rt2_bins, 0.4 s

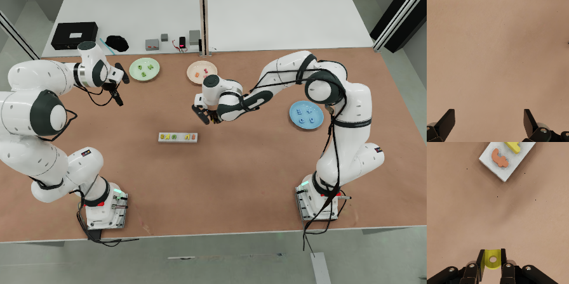R 388 -28 79, 6 -2 -100, 80 60 4, 25. L 470 476 185, 0 0 -100, -86 -51 0, 89. Camera -311 2 1197, 45 -2 -89, -4 -100 0

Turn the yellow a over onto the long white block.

0 115 166 128 166 150 93 254 128 128 128 128 128 128 1
